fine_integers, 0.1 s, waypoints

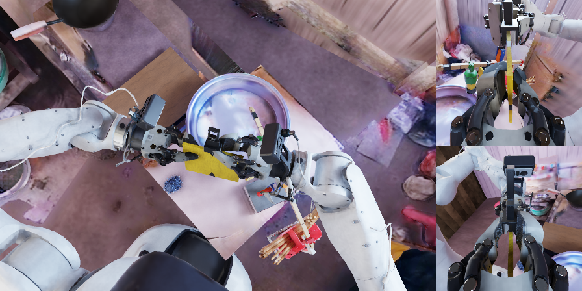R 372 80 472, -27 96 6, 93 28 -25, 20. L 347 125 423, 27 -96 5, -93 -25 26, 6. Camera 236 -1 1176, 19 12 -97, 51 -86 0
37168,8047,47247,-10934,-11179,-8274,2034,34698,12474,42305,14408,-8214,12431,637

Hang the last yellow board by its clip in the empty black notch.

37070,7972,46920,-10940,-11164,-8277,0,34714,12496,42334,14389,-8216,12450,0
